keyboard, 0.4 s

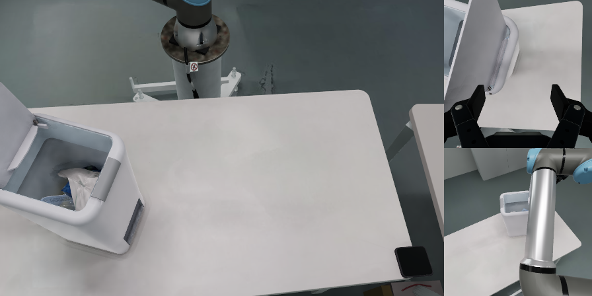R -460 525 378, 16 91 -38, -99 15 -6, 79. Camera 994, 2 89 46, 100 -2 0

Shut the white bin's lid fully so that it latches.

> d10 f6 s3
